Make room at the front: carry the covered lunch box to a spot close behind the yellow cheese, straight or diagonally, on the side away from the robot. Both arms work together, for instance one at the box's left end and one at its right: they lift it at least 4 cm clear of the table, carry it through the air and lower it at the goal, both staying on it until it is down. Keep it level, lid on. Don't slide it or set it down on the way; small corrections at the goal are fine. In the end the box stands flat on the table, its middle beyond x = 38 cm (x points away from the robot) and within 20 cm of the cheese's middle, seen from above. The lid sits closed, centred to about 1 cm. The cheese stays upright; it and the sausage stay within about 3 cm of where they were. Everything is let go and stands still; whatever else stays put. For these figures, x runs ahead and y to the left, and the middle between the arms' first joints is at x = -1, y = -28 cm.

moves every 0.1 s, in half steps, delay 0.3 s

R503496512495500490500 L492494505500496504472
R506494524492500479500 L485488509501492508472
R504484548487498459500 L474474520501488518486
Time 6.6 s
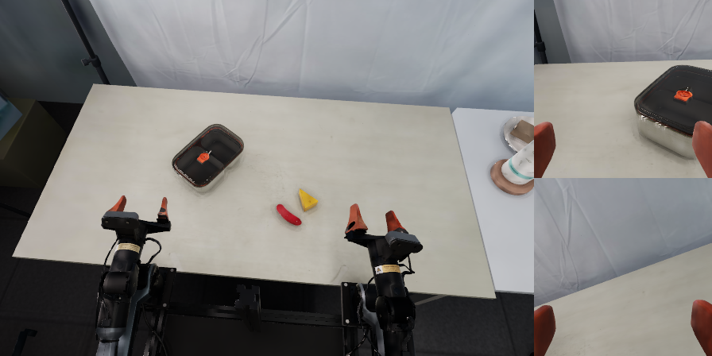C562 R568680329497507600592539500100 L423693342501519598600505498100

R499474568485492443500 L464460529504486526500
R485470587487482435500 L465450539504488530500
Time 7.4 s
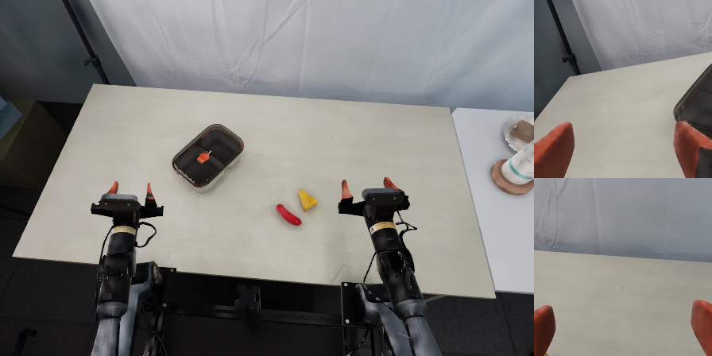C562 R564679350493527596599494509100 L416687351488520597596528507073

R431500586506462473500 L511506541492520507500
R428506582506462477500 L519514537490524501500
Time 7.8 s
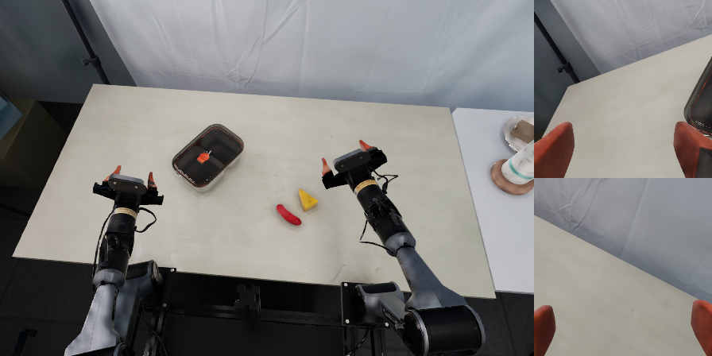C562 R552680371477533591588467534100 L416688360492525596591542497073

R389520615516444473500 L526540530481526491500
R386524611520442474500 L526542524481526489500
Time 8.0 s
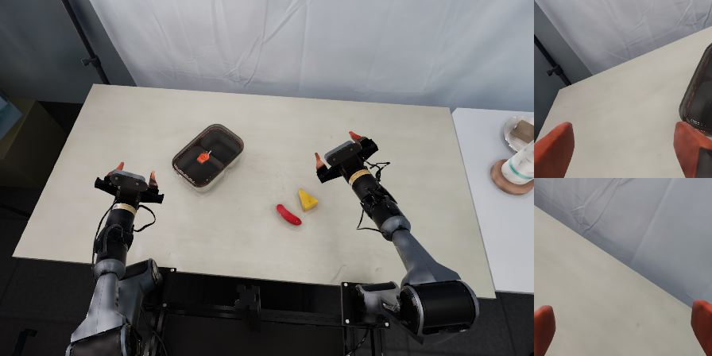C562 R547681378470534589582462542100 L417690363497529596590542490073

R384530607524442476500 L526544518481524487500
R382534604526440478500 L525544514481524485500
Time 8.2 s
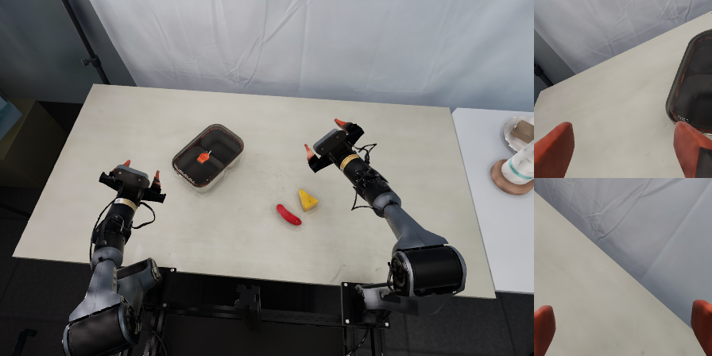C562 R539683388461534585573455552100 L419693366505534594589540480073

R383538594530440478500 L525542508481522483500
R384542585532440479500 L524540504480522481500
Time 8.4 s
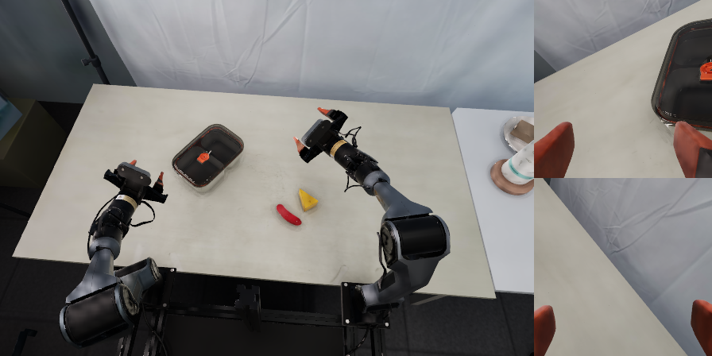C562 R530685398450533580561448560100 L421698367512540591589537472073

R389544573536440479500 L524540498480520479500
R395546562538442479500 L524538494480520477500
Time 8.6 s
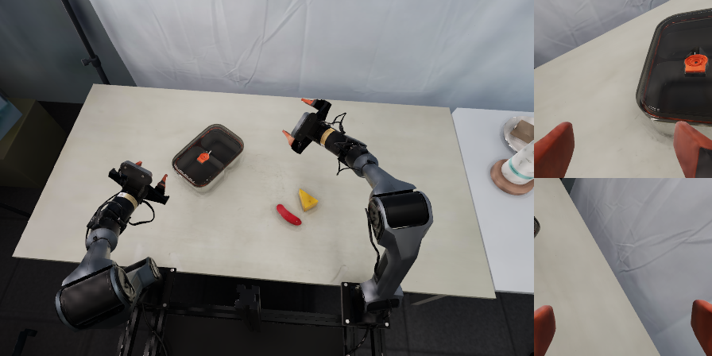C562 R521688407439531573547440565100 L423702368520545587588532464073

R403548548540444479500 L523536490480520477500
R413548537543446481500 L523534488482520477500
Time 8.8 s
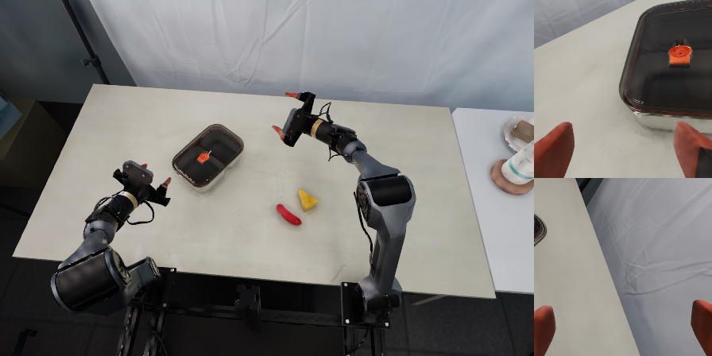C562 R512692415429528565533432565100 L425706368527550582587525457073

R429544522539454483500 L521528486484516479500
R443540511535460483500 L517522487486514481500
